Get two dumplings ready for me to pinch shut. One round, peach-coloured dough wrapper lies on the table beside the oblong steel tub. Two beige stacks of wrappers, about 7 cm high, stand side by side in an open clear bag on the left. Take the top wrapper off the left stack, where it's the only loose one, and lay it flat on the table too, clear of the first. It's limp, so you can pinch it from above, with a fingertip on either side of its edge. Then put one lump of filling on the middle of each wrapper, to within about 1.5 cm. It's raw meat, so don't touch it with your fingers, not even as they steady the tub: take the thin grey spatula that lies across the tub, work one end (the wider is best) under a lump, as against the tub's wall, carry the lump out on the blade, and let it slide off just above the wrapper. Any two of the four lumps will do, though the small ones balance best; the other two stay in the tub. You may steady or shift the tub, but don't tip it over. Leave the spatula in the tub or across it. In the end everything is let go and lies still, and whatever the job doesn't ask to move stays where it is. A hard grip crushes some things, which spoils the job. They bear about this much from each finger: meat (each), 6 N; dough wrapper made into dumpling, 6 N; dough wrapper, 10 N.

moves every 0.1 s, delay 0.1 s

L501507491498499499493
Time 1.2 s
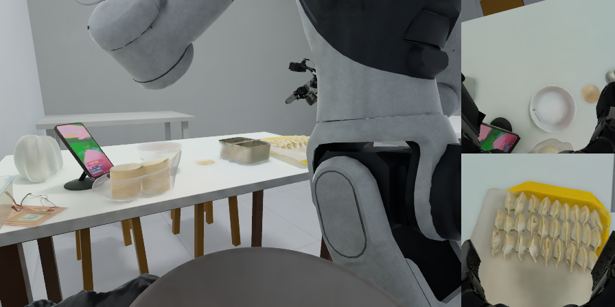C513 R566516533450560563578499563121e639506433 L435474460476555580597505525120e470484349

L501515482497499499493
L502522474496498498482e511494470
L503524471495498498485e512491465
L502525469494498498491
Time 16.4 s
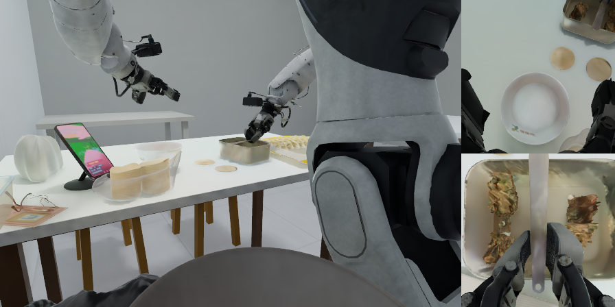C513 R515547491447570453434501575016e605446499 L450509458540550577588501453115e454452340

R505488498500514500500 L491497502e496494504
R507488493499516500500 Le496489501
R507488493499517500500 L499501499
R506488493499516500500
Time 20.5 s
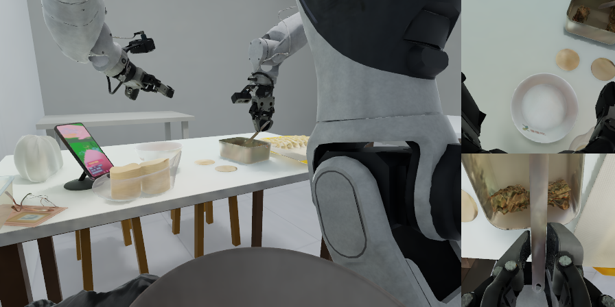C513 R526538480493600504583503556016e590427494 L447507458541549577588502452119e452449342

R496518515493500493500
R498519511497500495500
R498517505
R496512504502500501500
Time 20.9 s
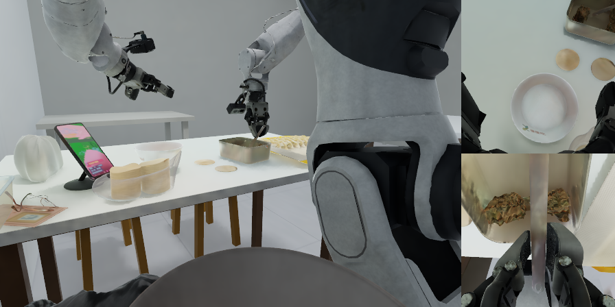C513 R525544484501600495583502556016e582428489 L447507458541549577588502452119e452449342

R495509506503500502500
R494506508504500502500e493499495
R492505509505500503500e492497494
R493505510507499504500
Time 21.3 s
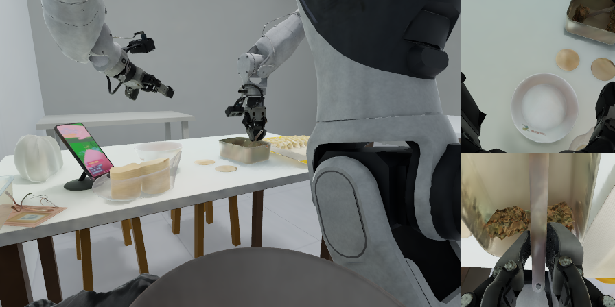C513 R522547486498600498583502555016e580430488 L447507458541549577588502452119e452449342

R493506510508499505500
R494507507509500505500
R495508505509500505500
R497505502505500503500
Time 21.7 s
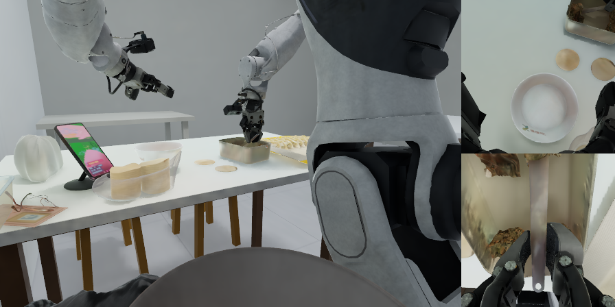C513 R519549491491599511583501556016e580430488 L447507458541549577588502452119e452449342

R498504502504500503500
R497504504505500504500e497498497
R498506503505500504500e495499496
R499504504505499502500
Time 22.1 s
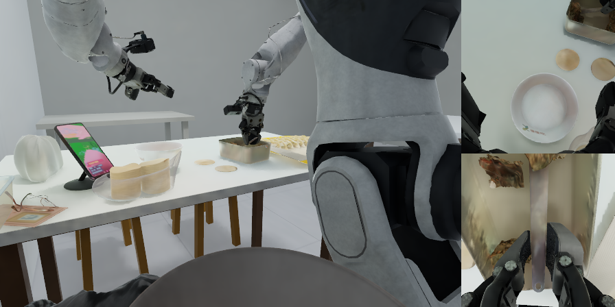C513 R517551492485597518583502556016e579431488 L447507458541549577588502452119e452449342

R499503504504499502500
R498504503505500502500
R499505502504500502500
R500503500
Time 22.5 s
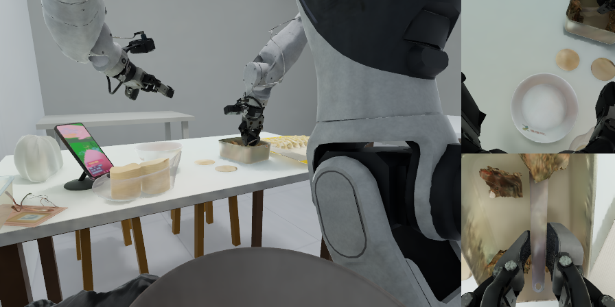C513 R516553494482595524583502556016e579432488 L447507458541549577588502452119e452449342

hold
hold
hold
R501497499505500503500
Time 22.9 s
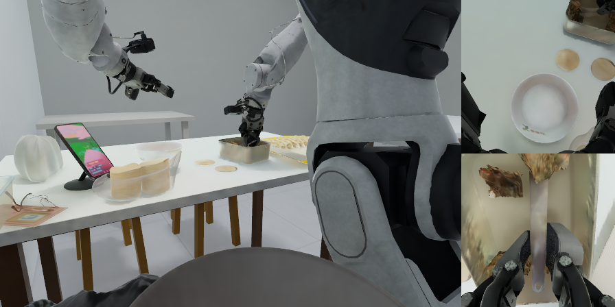C513 R516553494481595525583502556016e579433488 L447507458541549577588502452119e452449342

R502495498510500507500
R503493494511500508500
R504493493511500507500
R503493493511499507500e497500498
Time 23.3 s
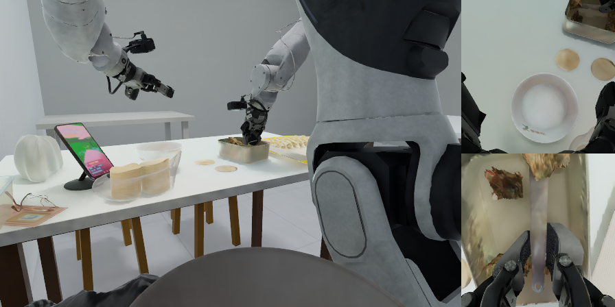C513 R517550494473588538583501556016e581433489 L447507458541549577588502452119e452449342

R503493494511499507500e494500496
R504491496512499507500
R504491496511499507500
R507491496506494504500
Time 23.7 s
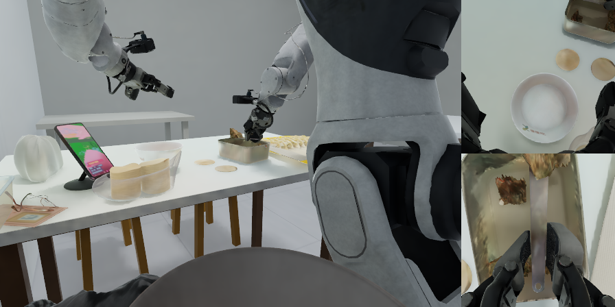C513 R517546493463577552582501557016e580434489 L447507458541549577588502452119e452449342

R509488499503490502500
R509486506502491501500
R508488506502493500500e506480502
R505493504501496500500e502488499
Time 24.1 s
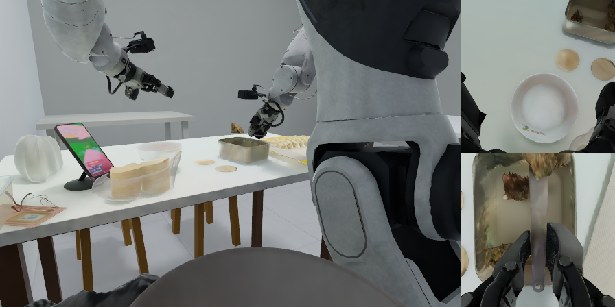C513 R519542492454573551575501566016e582430490 L447507458541549577588502452119e452449342

R502497503
hold
hold
hold
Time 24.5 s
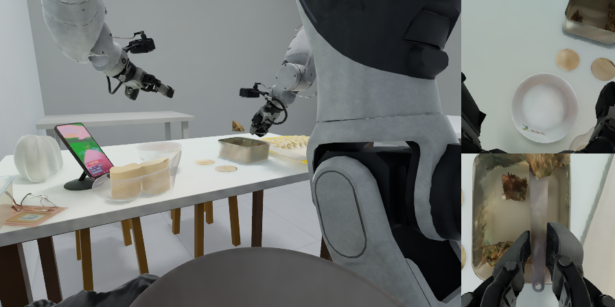C513 R520540493453573550574501568016e583428490 L447507458541549577588502452119e452449342

R494500494
R489500487500498500500
R480500476500496500500
R477501472500495500500
R481501477499496500500
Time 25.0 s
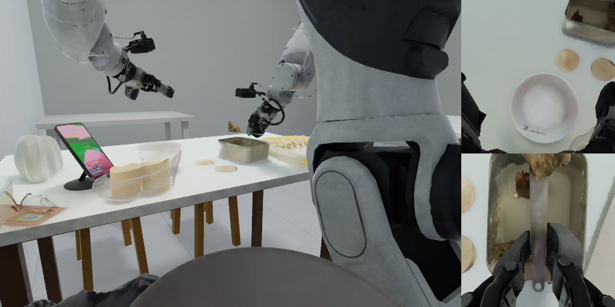C513 R516541488452573549571500570016e579429488 L447507458541549577588502452119e452449342

R482501478499497500500
R478500475500496500500
R481500476500496500500
R482501477500497500500
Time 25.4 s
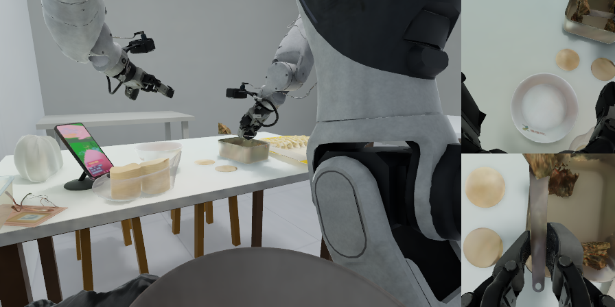C513 R508541479449573546567501574016e574431483 L447507458541549577588502452119e452449342

R479501474499496500500
R482500476499496500500e492510492
R482501478500496500500e492512492
R479504474499497500500
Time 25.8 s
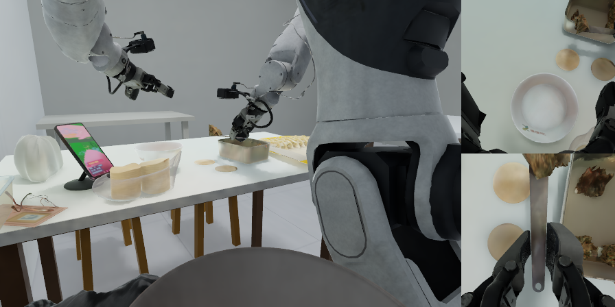C513 R501541470448573543564500577016e569434479 L447507458541549577588502452119e452449342

R484503479
R490511486498498499500
R493521492498498497500
R495529494497499496500
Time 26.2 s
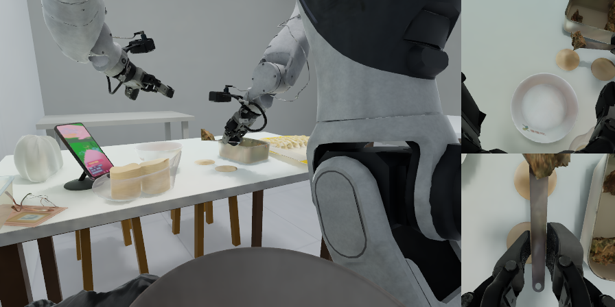C513 R495544464447575540561501579016e566438476 L447507458541549577588502452119e452449342

R498534497497500496500e500529497
R499529500495500494500e502523499
R502524499492501491500
R497507503493501491500
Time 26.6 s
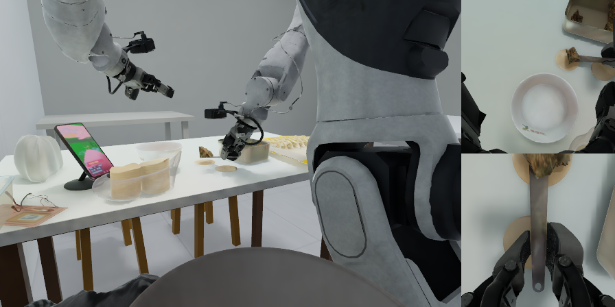C513 R495556462453582534560502580016e565445474 L447507458541549577588502452119e452449342

R496496503494500491500
R494489503494500492500e500490502
R494488503494500492500e501492503
R495489503493501492500
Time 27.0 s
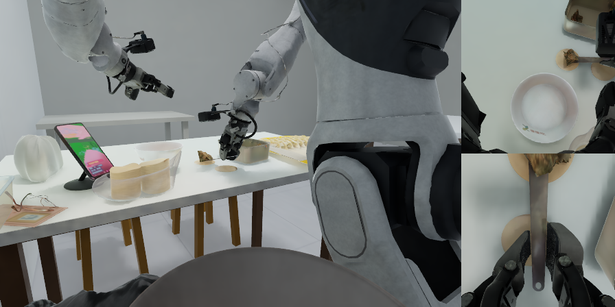C513 R495556462466590525560501580016e564442473 L447507458541549577588502452119e452449342

R495489504494501493500
R499491499496500496500
R505494495498500497500
R509496491498500497500e506502508
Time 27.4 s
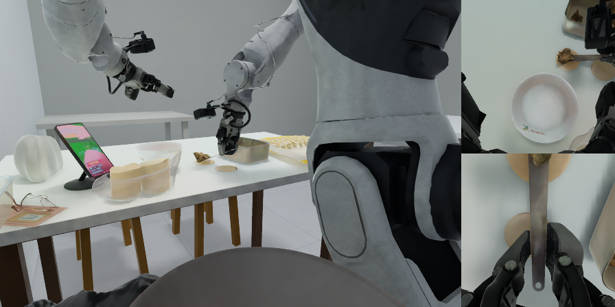C513 R495553462474595518561501579016e564439473 L447507458541549577588502452119e452449342

R510497491e507504509
R510492489
R511486488500500502500
R510470495505500508500
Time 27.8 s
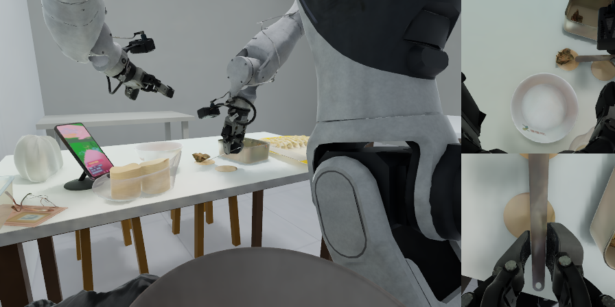C513 R499551459475595518561501579016e567438476 L447507458541549577588502452119e452449342

R512459498509500512500
R512468511507499511500
R512483523505498508500e516477513
R509492527504500504500e508475504
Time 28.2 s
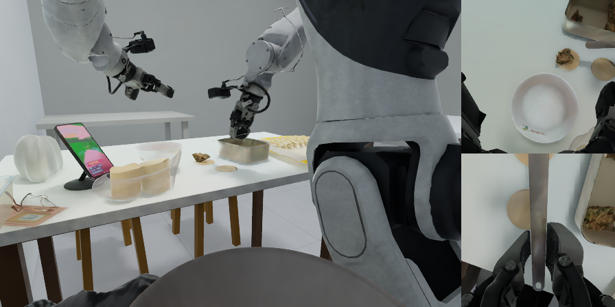C513 R503538461462589526560502580016e574433483 L447507458541549577588502452119e452449342

R509495526504499503500
R507496524503499503500
R509498524503500502500e506486502
R506498518502500502500e502485498
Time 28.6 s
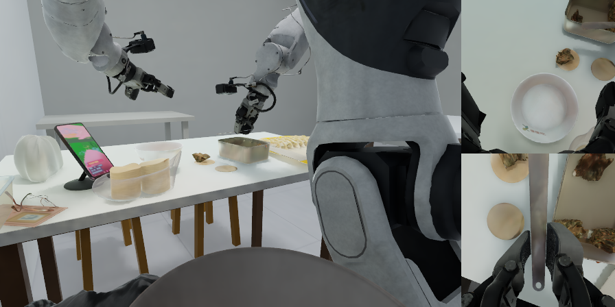C513 R506537471457585530559502580016e577426486 L447507458541549577588502452119e452449342

R505498514503500501500
R503499510502500501500
R503499508
R503499509501500501500
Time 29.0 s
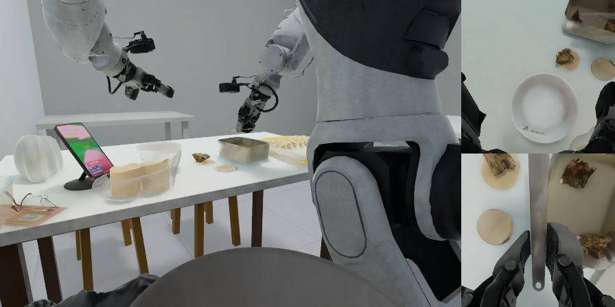C513 R507536476455584532559501581016e578423486 L447507458541549577588502452119e452449342

R502499508e499492497
R503499508501500501500e499492497
R502498508502499501500
R502500505
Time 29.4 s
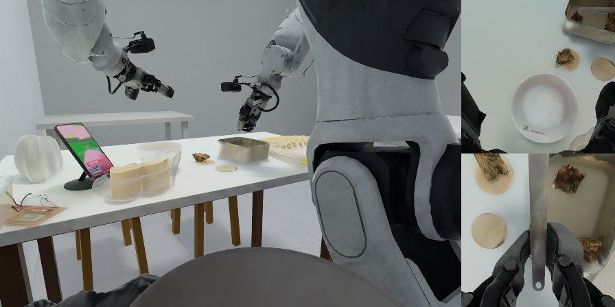C513 R508535479454583532559501581016e579421485 L447507458541549577588502452119e452449342

R501500504
R501500502
hold
hold
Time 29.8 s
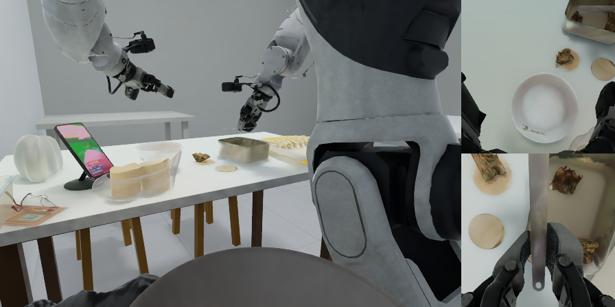C513 R509535480453582533558501581016e579420485 L447507458541549577588502452119e452449342

R493500491499500499500
R486501481497500497500
R479501471496499495500
R477501468496498494500
R475501467496498495500
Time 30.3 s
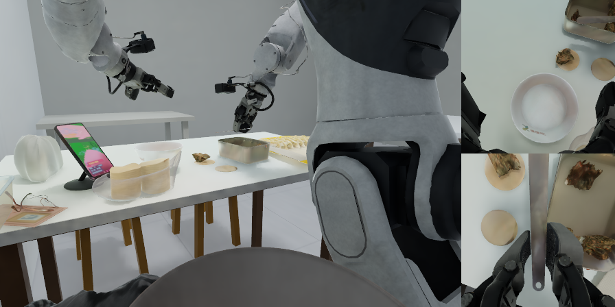C513 R504536473458586529558501581016e574421482 L447507458541549577588502452119e452449342

R484501479497499497500
R489512486496500496500e490514494
R490523489495500493500e489523493
R492528490495500493500
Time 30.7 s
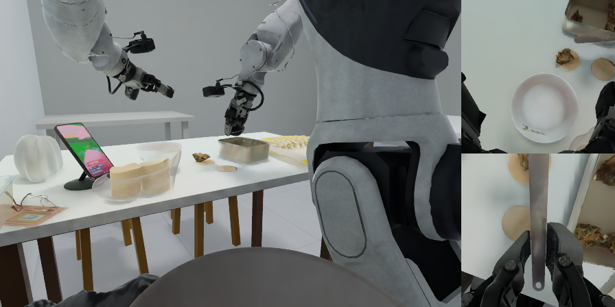C513 R498539465464590524557501582016e569425477 L447507458541549577588502452119e452449342

R496529496496500494500
R500522500498500497500
R501514499e502517504
R503510496e505515507
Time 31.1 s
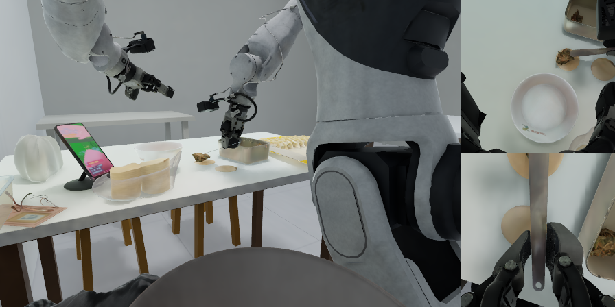C513 R497549464470593520557501582016e565432474 L447507458541549577588502452119e452449342

R504509495
R504507495
R505507496
R508504495
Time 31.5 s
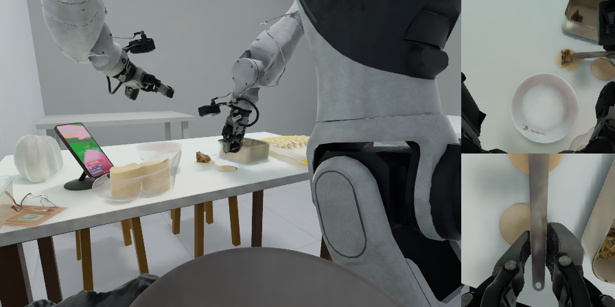C513 R498552463470593520557501582016e566436476 L447507458541549577588502452119e452449342

R510502495
R508485494501500502500
R505468495503500505500e513487514
R504461505505501508500e518481517
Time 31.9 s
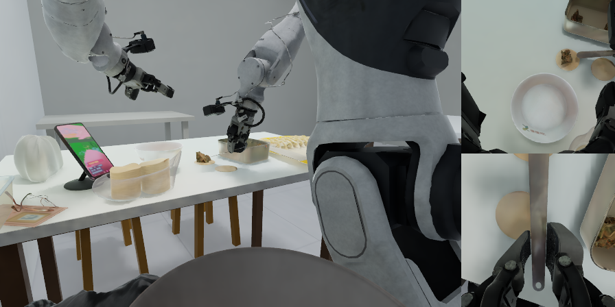C513 R501549461468592522557500582016e569435478 L447507458541549577588502452119e452449342

R505463514505501509500
R508478525505501508500
R507491527504501506500
R509500525504501504500e506488503
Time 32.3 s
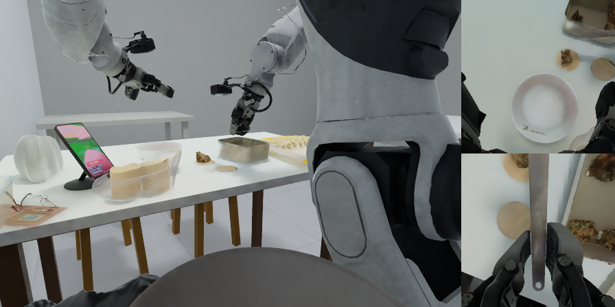C513 R503537468458586528558501582016e575429485 L447507458541549577588502452119e452449342

R506499520503501504500e502487499
R505499516503500502500
R504499512502500502500
R503500511
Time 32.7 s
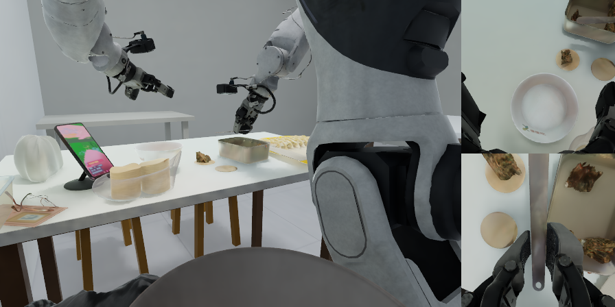C513 R505537475454583532558501581016e577425486 L447507458541549577588502452119e452449342

R503500509501501501500e499493498
R503500508502501502500e497493496
R502499508
R503500506
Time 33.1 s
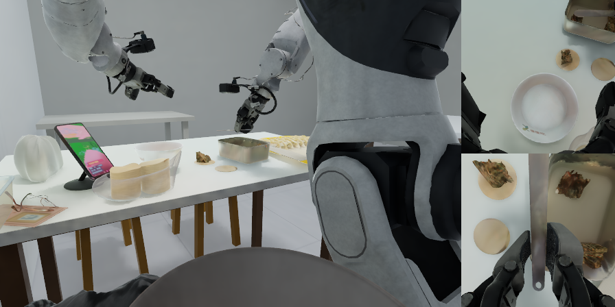C513 R506537479452581534559501581016e578424486 L447507458541549577588502452119e452449342

R502500507501500501500
R501500505
R501500502
hold
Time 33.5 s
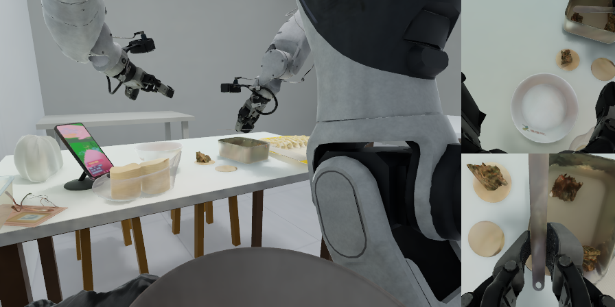C513 R507536481451580535559501581016e579423486 L447507458541549577588502452119e452449342

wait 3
R506500500497502497500
R511499500495503494500
R518496501492505491500
R523495501489507488500
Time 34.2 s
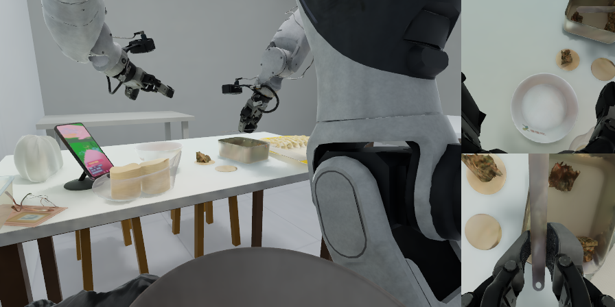C513 R511537481458585531562501579016e580421486 L447507458541549577588502452119e452449342

R522495502488507486500
R517495504488506486500e501484495
R508498505488504487500
R502501506488502487500
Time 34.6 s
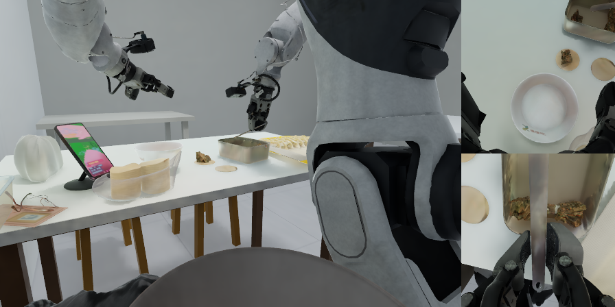C513 R520536480479596517568502573016e582416486 L447507458541549577588502452119e452449342

R497504506488501487500
R495506506488500487500
R494514505490500489500
R494520506493500491500e486534497
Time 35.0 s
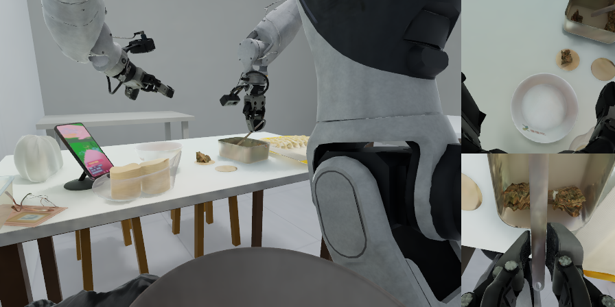C513 R520538481498600498570503572016e577419483 L447507458541549577588502452119e452449342

R496521504496500494500e492532501
R495518502497501498500
R494512501500500501500
R495509504502500502500
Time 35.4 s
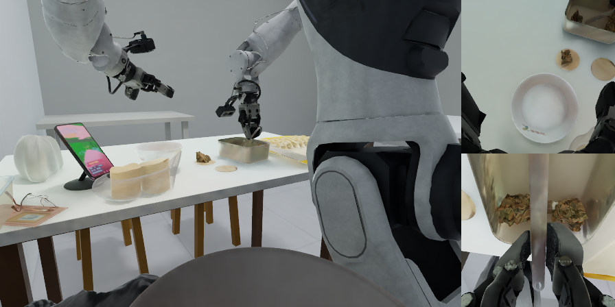C513 R519545483504600493570502572016e573429483 L447507458541549577588502452119e452449342

R494507506504500504500
R493507508505500505500e506509507
R494507507506500506500e510509510
R493508505506500508500
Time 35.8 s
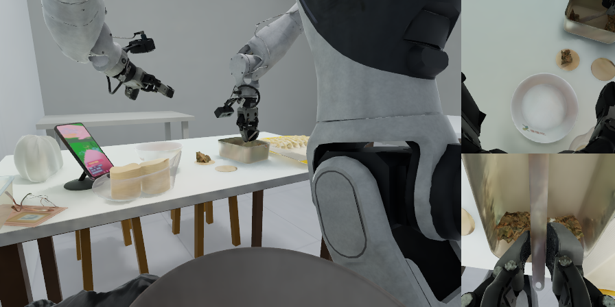C513 R516548487498600500570501572016e574431484 L447507458541549577588502452119e452449342

R495508503506500507500
R496507503506500506500
R497506502504500505500
R497505501503500504500
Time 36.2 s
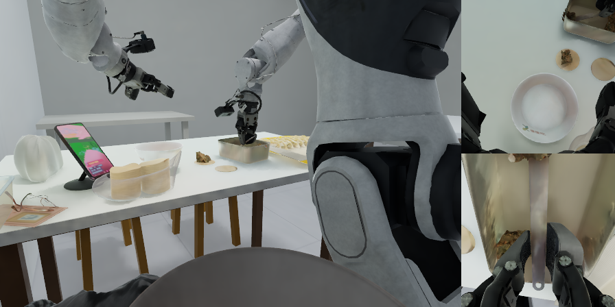C513 R513551489488599510569501572016e577433486 L447507458541549577588502452119e452449342

R497505502504500504500
R496505502504500505500
R498503500502500503500
R499502500501500501500
